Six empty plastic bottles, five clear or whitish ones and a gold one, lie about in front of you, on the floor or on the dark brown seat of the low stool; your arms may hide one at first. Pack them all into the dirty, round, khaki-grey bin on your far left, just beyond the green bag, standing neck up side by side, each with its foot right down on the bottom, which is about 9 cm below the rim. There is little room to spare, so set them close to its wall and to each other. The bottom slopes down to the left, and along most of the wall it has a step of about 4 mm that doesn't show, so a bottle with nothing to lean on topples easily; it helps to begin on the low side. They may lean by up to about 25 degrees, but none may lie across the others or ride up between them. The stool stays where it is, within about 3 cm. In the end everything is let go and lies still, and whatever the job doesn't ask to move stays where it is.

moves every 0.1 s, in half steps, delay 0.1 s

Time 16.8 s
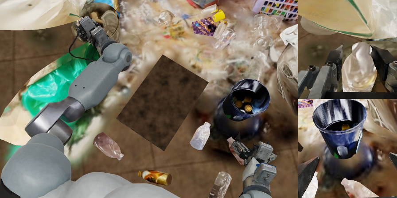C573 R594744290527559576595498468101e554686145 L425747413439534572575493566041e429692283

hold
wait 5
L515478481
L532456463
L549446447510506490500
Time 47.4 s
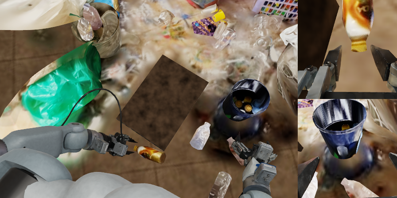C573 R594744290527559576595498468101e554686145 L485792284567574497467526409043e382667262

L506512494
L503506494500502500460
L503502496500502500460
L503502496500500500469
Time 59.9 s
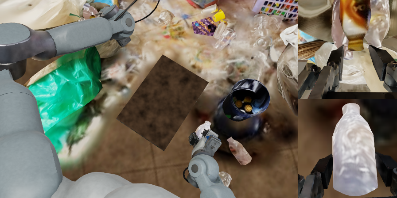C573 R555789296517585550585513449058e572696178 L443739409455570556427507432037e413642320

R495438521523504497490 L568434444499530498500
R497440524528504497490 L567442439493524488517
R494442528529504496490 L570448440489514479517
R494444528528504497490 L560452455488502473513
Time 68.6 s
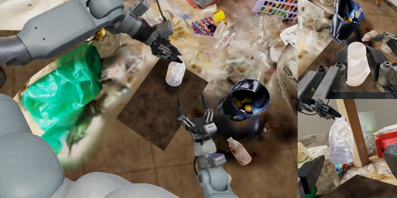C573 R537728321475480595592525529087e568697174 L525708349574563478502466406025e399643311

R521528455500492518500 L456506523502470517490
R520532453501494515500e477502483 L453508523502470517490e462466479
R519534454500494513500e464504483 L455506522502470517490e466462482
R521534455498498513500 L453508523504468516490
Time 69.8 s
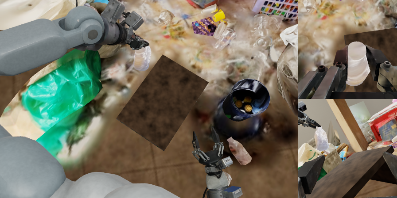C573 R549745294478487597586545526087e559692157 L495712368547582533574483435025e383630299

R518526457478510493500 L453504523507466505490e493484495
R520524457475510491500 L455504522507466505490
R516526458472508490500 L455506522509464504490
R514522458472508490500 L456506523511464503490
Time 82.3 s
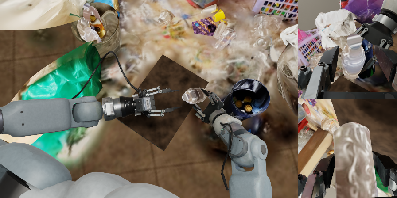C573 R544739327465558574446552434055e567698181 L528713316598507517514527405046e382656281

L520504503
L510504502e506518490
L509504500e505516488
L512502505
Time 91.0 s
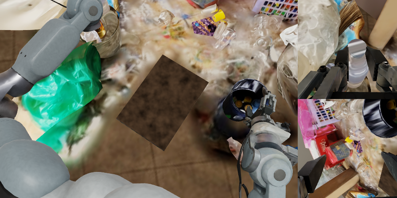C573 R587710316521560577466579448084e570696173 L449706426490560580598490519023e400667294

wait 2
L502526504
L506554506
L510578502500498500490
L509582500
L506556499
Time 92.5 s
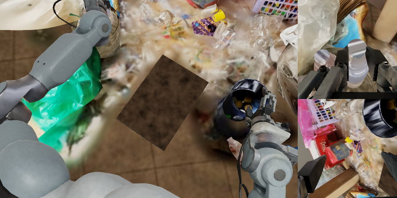C573 R587710316521560577466579448084e570696173 L450730427489559580597490520023e406674293

L502522499
L502518499
L502516499
L502516499
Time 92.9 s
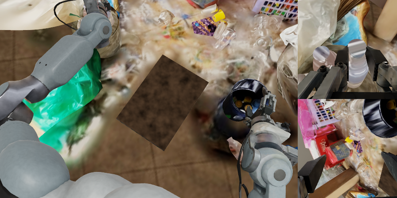C573 R587710316521560577466579448084e570696173 L450733427489559580597491520023e407675293

L500516500
L502510499500500500518e508510494
L502506499500500500518e508510494
L504504498499500498515
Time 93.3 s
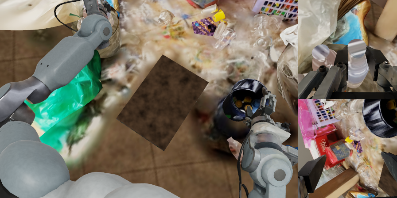C573 R587710316521560577466579448084e570696173 L450735427489559580598491520035e408675293

L500502500499500498505
hold
hold
hold
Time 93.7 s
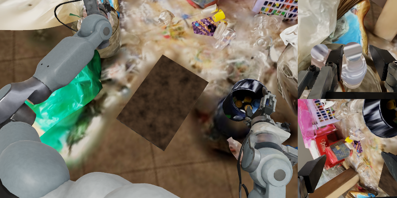C573 R587710316521560577466579448084e570696173 L450735427490559580597490520039e407676291

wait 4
L504478473
L507456449
L526448443504510500500
L544454447507518496500
L549466447506522494500
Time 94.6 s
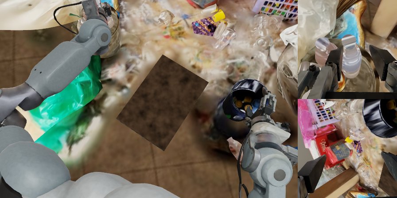C573 R587710316521560577466579448084e570696173 L454728417494558581598489515039e401674287

L529478469505514497500
L531486470504518500507
L545492458506528499507
L540494461504524500505e471486475
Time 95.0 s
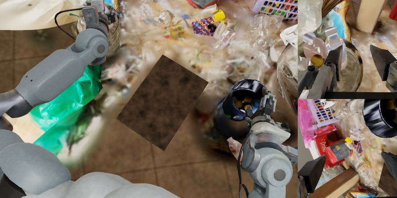C573 R587710316521560577466579448084e570696173 L462724410508555583599486499045e394670283

L541502458503526501500e473486478
L553500454504532500500
L531502465504524503500
L535506463502524504500
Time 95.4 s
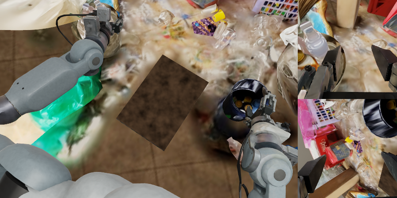C573 R587710316521560577466579448084e570696173 L470725402523553581597487481046e388666280

L547506457502532504500
L536506465502524504500
L535508463503524505500
L549510456503532505500
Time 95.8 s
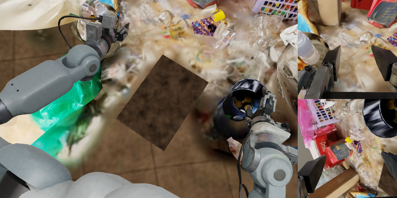C573 R587710316521560577466579448084e570696173 L479726395537552577592490463046e385662279

L535512463500524504500
L535512463500522504500
L549512456501530506500
L538510464501524506500
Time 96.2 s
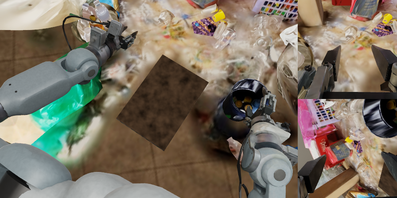C573 R587710316521560577466579448084e570696173 L488728386550554568583492445046e383659280

L535508468501524506500
L547512457502532508500e503500505
L535510468502524508500e504504503
L535512468501522506500
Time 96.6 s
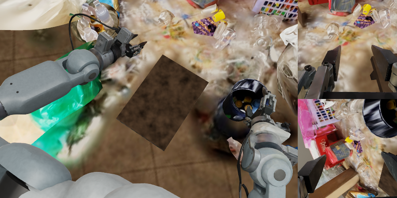C573 R587710316521560577466579448084e570696173 L495730379558556559573497431046e383658282

L546512460504528507500
L537514467504522507500
L537514467504522507500
L547516457506530511500
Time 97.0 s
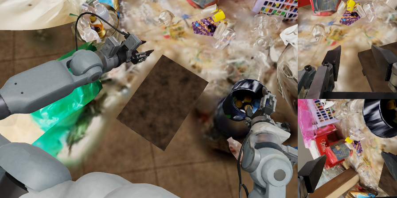C573 R587710316521560577466579448084e570696173 L503733372565557550560502420046e385659284

L539514466502522508500
L539514466504522507500
L545518458507528510500
L538514464504522507500
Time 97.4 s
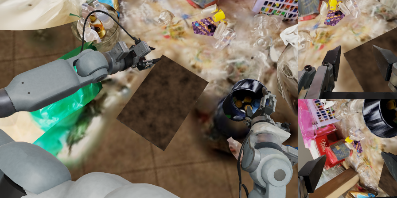C573 R587710316521560577466579448084e570696173 L512736364570560539543509410046e388660287

L539514466505522509500
L545518460510528510500
L540514465506522506500
L538516464506522508500
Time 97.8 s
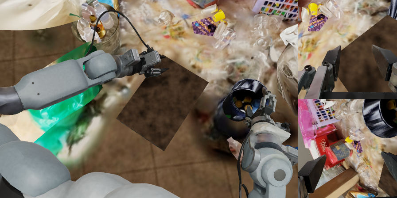C573 R587710316521560577466579448084e570696173 L519738357572562531529514405046e391662289

L545520460512528510500
L541516462508522507500
L538516464508522507500
L544520459511526508500
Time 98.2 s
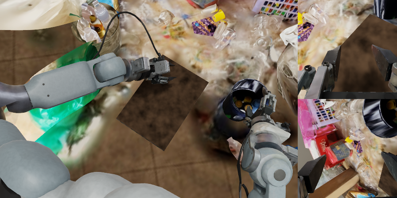C573 R587710316521560577466579448084e570696173 L527742350572565523510523403046e396665293

L541516462507522505500e526522507
L539518463510522506500e526522507
L543520461514524506500
L540518461509522504500
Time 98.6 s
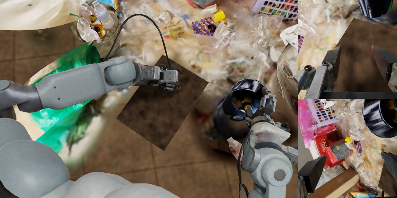C573 R587710316521560577466579448084e570696173 L535746342573567516492531405046e401668295

L539520459510522506500
L543522461514526506500
L542520460511522503500
L537522462511522503500
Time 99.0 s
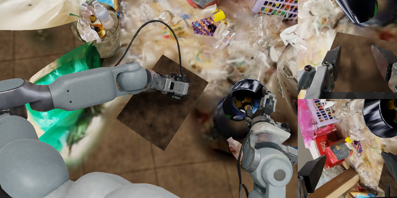C573 R587710316521560577466579448084e570696173 L543750334572568510478537410046e407671297

L543526457515526503500
L539522459513522502500
L538524457511522503500
L541528458514524504500
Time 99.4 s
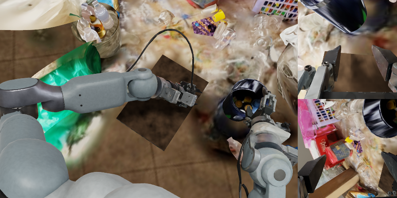C573 R587710316521560577466579448084e570696173 L551755326572569505462545419046e414674299

L541524458513522502500
L537528458511522503500
L541530458513526502500
L541528458512524501500
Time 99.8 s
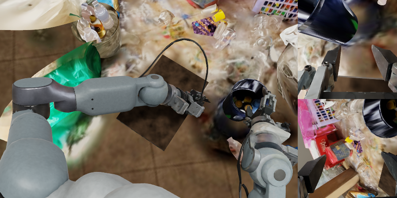C573 R587710316521560577466579448084e570696173 L560760317571570498448551431046e422677301

L537532460510522502500e542518498
L538536457513524502500e546520498
L541532453510524502500
L537536455508522502500
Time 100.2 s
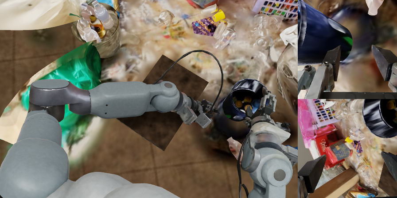C573 R587710316521560577466579448084e570696173 L568766308570571492438556445046e432680301

L537538460506518503500
L535536459505516504500
L524528469504514503500
L517524482501508502500
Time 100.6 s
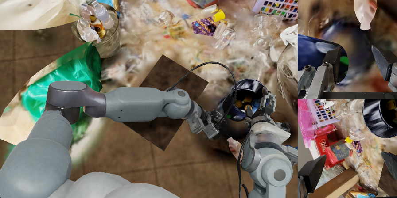C573 R587710316521560577466579448084e570696173 L576772300568572486431556454046e441683301

L513526486499502503500
L514522484497500504500
L510518485
L508516489
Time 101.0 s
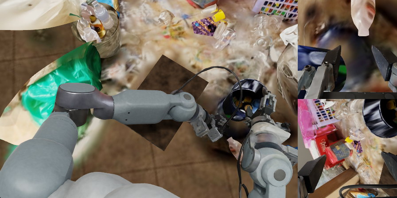C573 R587710316521560577466579448084e570696173 L579776297567573485430554454046e446684300

L506514490498502501500
L506512490
L504512491498502501500
L506512490
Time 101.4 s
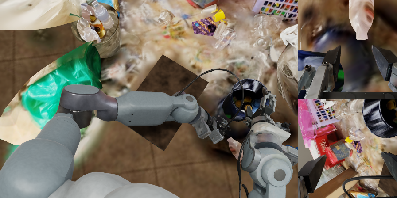C573 R587710316521560577466579448084e570696173 L580778296566573484429554454046e448685299

L505508493
L502504495
hold
hold
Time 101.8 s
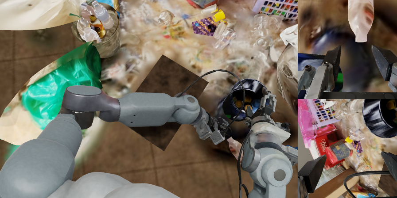C573 R587710316521560577466579448084e570696173 L581779295566573483429553454046e451686298

hold
L510520493498500501500
L519538490
L522546491
L514544497
L509534500
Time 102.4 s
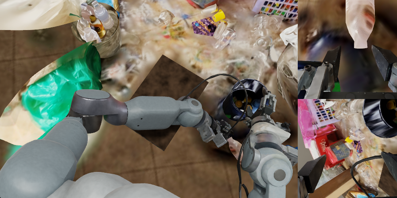C573 R587710316521560577466579448084e570696173 L585785293566573482429553453046e455687296

L506528499
L506524499
L506520499
L504518500
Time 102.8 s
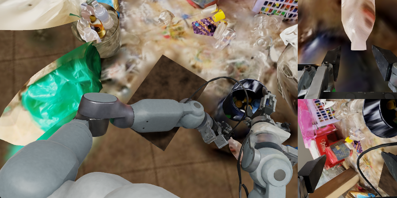C573 R587710316521560577466579448084e570696173 L587790293566573483429553453046e460688294

L504516498
L504516498
L504516498
L504512500
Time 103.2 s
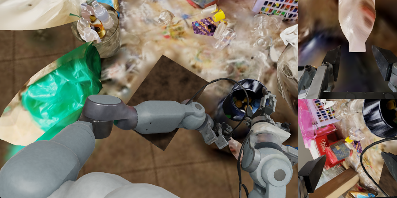C573 R587710316521560577466579448084e570696173 L588793292566573483429553453046e463688293

L500506500501500502460
L500502500501500502460
L500500500500502500465
L500500500500502500478
